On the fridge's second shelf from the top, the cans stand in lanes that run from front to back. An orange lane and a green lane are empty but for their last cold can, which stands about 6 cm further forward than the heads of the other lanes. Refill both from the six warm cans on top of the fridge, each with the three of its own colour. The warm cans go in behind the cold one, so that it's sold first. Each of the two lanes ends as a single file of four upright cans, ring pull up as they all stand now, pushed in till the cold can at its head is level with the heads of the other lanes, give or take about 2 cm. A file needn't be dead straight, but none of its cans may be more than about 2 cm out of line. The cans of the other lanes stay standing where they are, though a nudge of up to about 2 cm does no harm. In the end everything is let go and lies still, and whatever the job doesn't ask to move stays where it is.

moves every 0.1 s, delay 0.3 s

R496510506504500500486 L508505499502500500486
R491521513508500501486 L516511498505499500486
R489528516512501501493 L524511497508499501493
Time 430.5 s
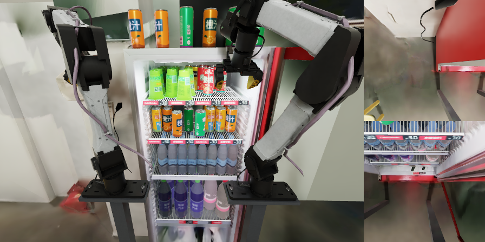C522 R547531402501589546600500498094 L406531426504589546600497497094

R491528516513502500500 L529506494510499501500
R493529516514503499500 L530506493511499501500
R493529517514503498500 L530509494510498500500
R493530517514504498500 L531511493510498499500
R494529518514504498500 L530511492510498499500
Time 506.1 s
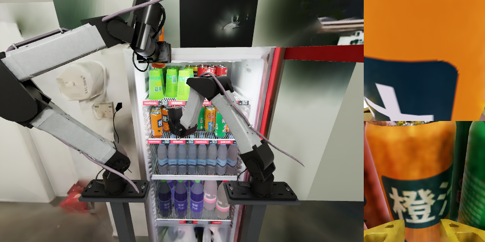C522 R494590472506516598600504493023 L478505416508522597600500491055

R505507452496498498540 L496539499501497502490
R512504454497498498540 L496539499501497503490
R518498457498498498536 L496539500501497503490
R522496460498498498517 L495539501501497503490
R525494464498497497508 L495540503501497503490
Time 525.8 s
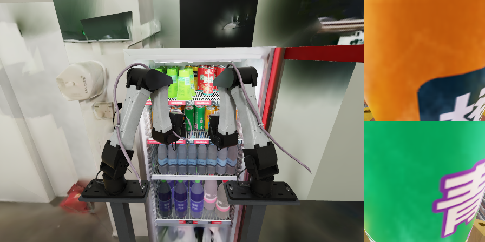C522 R551595456530520593595501469056 L490595461501523597600502499055

R499485499499499500460 L504504509500502499518
R498480495 L503503495500502500516
R497476491 L501508478498502501500
R493476479504501502490 L497512468497501502500
R491477470505501502490 L499512465496502502500
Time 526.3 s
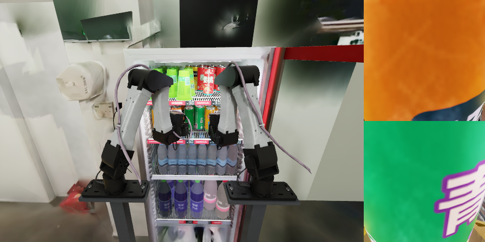C522 R551595456529523593595499470055 L491593462502520598600500498071

R488480463506502502490 L499509477496501501500
R491482461506504503490 L498508489497500501500
R494481464507505504490 L498507498497500501464
R496477468508505504490 L499510500497501501464
R498478474507505504490 L500509508497501501484
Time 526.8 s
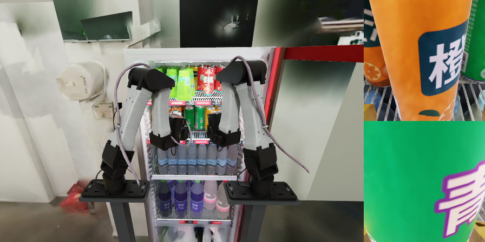C522 R546594446526526593597496475055 L490594452503520598600501497072

R499480477507504504490 L500510516497501501500
R500483481506503504490 L501509524497502501500
R500486484506503504490 L501511528496502501500
R499486488506502504490 L502515528495503502500
R498487489505502504490 L503516528496504503500
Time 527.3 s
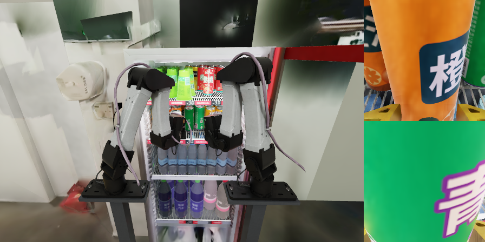C522 R542591435523524594597496477055 L490592454501519598600500499037

R498487491505502504490 L503516529496504503500
R498486493505501504490 L503517529496504503500
R499488494505501504490 L503516525495504503500
R498489494504501504490 L503517521495505503500
R496489495504500503490 L502517514495505502500
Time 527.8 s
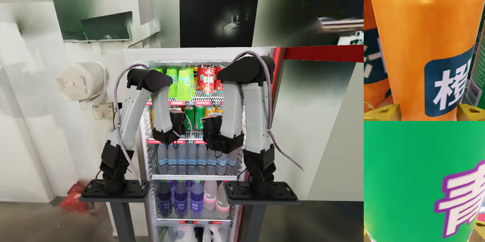C522 R539590432521524595598497480055 L490591463500519598600499501037

R496488496504500504490 L502517511496504502500
R496488497504500504490 L502517509496504502500
R495488497505499504490 L502517509496504502500
R493488498505499504490 L502516495496504502500
R492489498504498504490 L501515481496504502500
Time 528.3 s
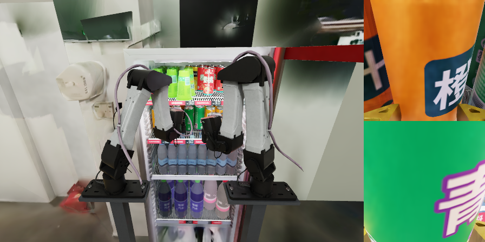C522 R537590431518524595598496482055 L490592467500519598600499500037

R492491498503498503490 L500515467495504502500
R492491499503498503490 L500515459494503503500
R491490500503498503490 L498503460496501501540
R491490501503498503490 L492497463497499500540
R490489502504498503490 L484494467496496500536
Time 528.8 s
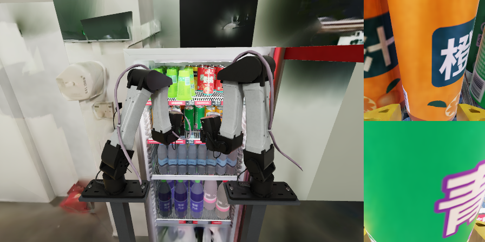C522 R535589431515523596599498485055 L489594461502521598600501498037

R489487502505498504490 L480494468495495500518
R488487503505498503490 L477493470494495500508
R487487504504498503490 L476492471494494500500
R487488504504499503490 L474490473495494500500
R487488504504499503490 L473489474496494499500
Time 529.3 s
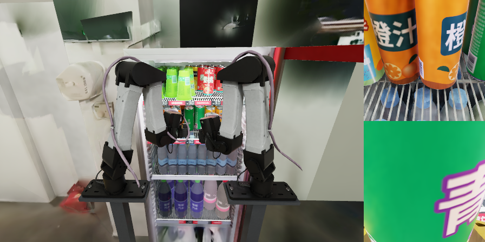C522 R533590430511524596599498489055 L485588446499523597600501500093

R487488504504498503490 L471490475496493499500
R488489504504499503490 L471490476495493500500
R488490503503498502490 L471489479495494500500
R487491503503498502490 L471488481496494499500
R487490503504498502490 L470489485496494499500
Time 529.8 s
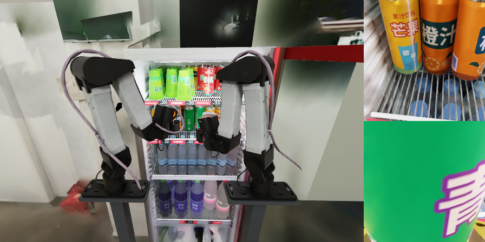C522 R530589431508524597600499492055 L474580435491527596600502509093

R487490504504499503490 L469492488495494499500
R490489503504499503490 L478499494495495500500
R490487504504499503490 L482498498496497500500
R491488503504500503490 L484498500495498500500
R490488503504500503490 L485497501494498500500
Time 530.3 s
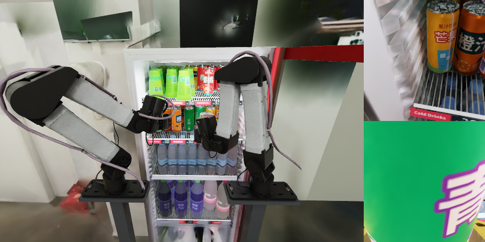C522 R527590432505524597600498495055 L463571428483529594598500518093

R492489503504500503490 L493495503496501499500
R493489503504500503490 L497494505496502499500
R493490503503500503490 L497495505496502500500
R493489503504500503490 L497496505495502500500
R493488503504500503490 L498496505495502500500
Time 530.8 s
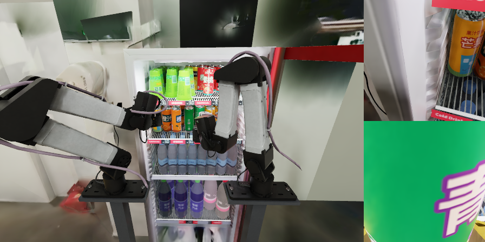C522 R525589432504524597600498497055 L455568426477530593597499524093

R493489502504500503490 L498496505496502500500
R493488503504500503490 L498496504496503500500
R492488503504500503490 L498496504496503500500
R493488503504500503490 L501497504496503500500
R494488502504501503490 L503499505496503500500
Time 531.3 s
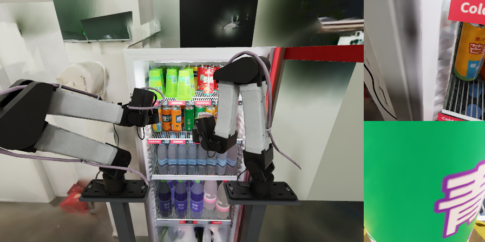C522 R525590432503524597600498497055 L452566427476531592597499526093

R494489502504501503490 L504501504496503501500
R494488502504501503490 L504501504496503501500
R497490502503502503490 L504501504496503501500
R500492501503502502490 L504501504496503501500
R501493501502502502490 L503502503497502500500
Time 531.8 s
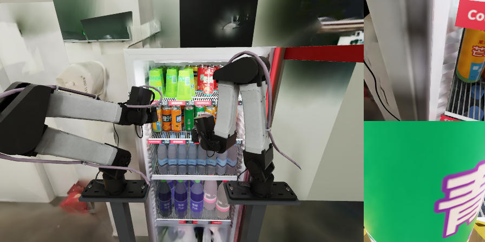C522 R523589432502523597600499499055 L451565427475532592596499526093

R501494501 L502503502497502500500
R501495501 L501502501
R500496500
hold
hold
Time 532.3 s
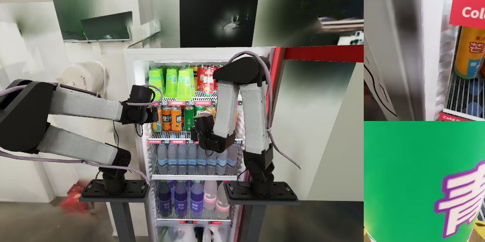C522 R523587433503521598600500497055 L451565428477535591597500524093

hold
hold
R500502514
R500504528
R500508538
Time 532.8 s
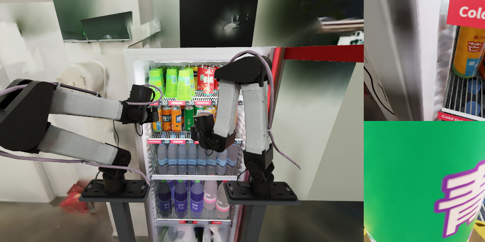C522 R523586433503521598600500497055 L452565428478535591597500523093

R500515540498497497490
R499517538498496496490
R497516538498495497490
R497518537498495497490
R498521537498495497490
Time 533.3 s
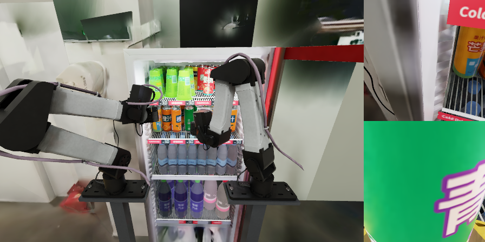C522 R523586445506519598600504494055 L452565428478535591597500523093

R498523530498496497490
R498522522498496497490
R498517513498496497490
R499514508498496497490
R500513504498497498490
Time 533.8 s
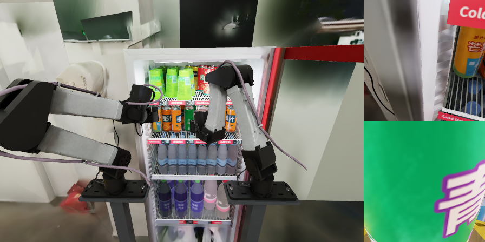C522 R523590459505519598600503494055 L452565428478535591597500523093

R501514502499498498490
R501513501499498498518
R501512501498498497518
R501510487498498497515
R502515470496498496500
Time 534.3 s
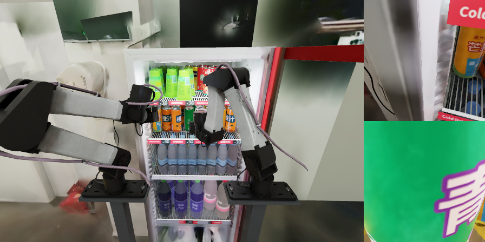C522 R522593462503519598600503496055 L452565428478535591597500523093

R505519459494498495500
R504519457494499495500
R505516470495500496500
R507516481495500497500
R508515490495500497464
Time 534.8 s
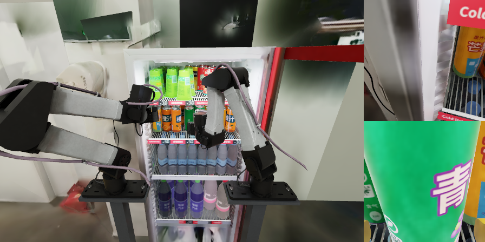C522 R521592456502517599600504497071 L452565428478535591597500523093

R507514493495499497464
R507514501495499497484
R507514509495499497500
R506514516496499497500
R505513520496498497500
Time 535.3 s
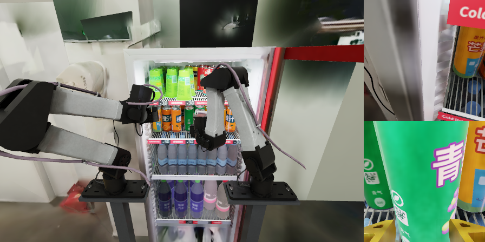C522 R521592452503517599600503497036 L452565428478535591597500523093

R504517521495497496500
R505521522494497496500
R504523522494497495500
R504523523494497495500
R504523518494497495500
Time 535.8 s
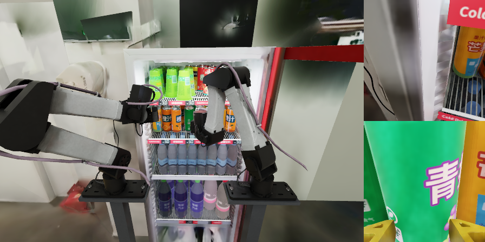C522 R522590460504515599600505495036 L452565428478535591597500523093

R504524513494497495500
R504524506494497495500
R505524503494497496500
R505524501494497496500
R505524500494497496500
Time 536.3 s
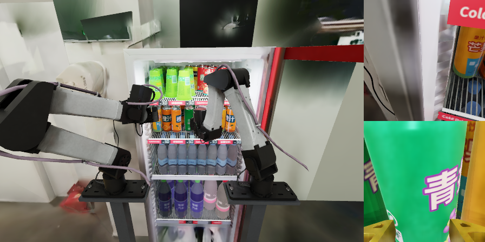C522 R522590467504515599600505495036 L452565428478535591597500523093

R505523486494498496500
R504523472494498496500
R504522458493498495500
R502519451493498495500
R498505453497499497540
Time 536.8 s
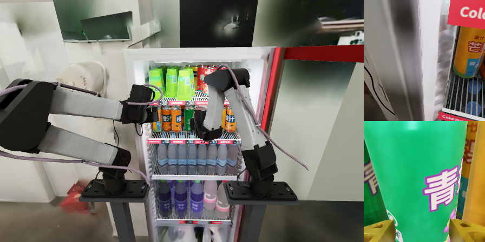C522 R523590467503515599600505496036 L452565428478535591597500524093

R497495457500500499540
R496492460501501499536
R495492462502502499518
R494490465503502498508
R495490467503503498500
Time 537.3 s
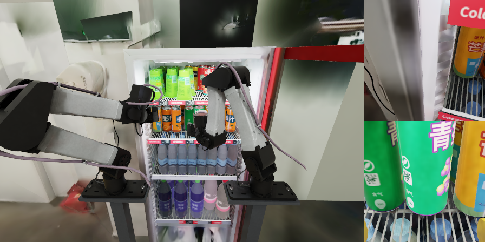C522 R521591452501517598600502499080 L452565428478535591597500524093

R495488469503503497500
R495487470503503497500
R496487471503503496500
R497488473504503495500
R502496480502503495500
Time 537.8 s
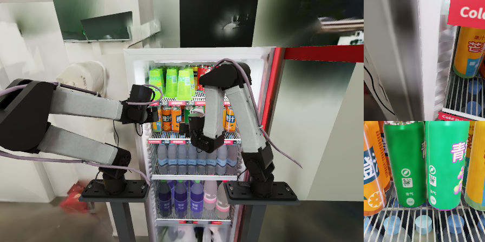C522 R513583441500509600600505500093 L452565428478535591597500524093

R507505487499503493500
R510508491497502494500
R508508492497501494500
R507508492497500495500
R506510492497500495500
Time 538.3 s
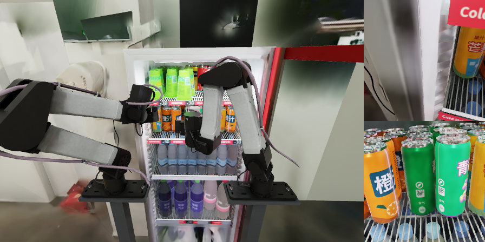C522 R510577436502503600600506498093 L452565428478535591597500524093

R504508494498499496500
R502505497499499497500
R501503498
hold
hold
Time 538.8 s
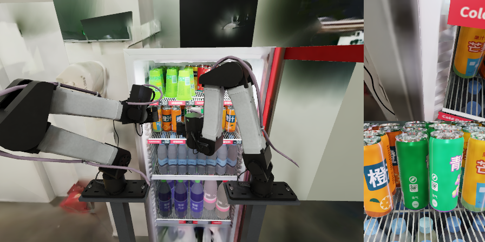C522 R512579434503504600600502497093 L452565428478535591597500524093

hold
hold
hold
R499502500
R499502500
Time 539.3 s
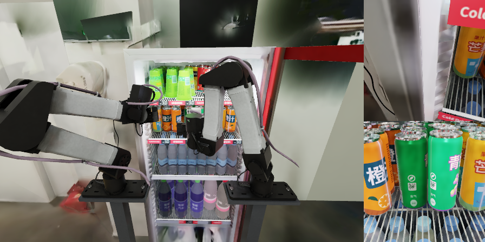C522 R512579434503504600600501497093 L452565428478535591597500524093

R499502500
R500502500
R500502500
hold
hold
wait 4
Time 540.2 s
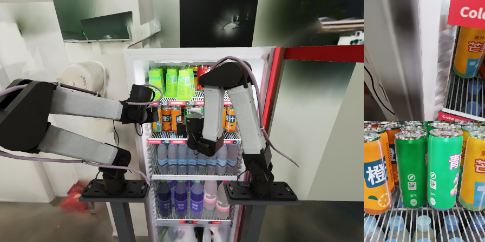C522 R512579433503505600600501497093 L452565428478535591597500524093

done
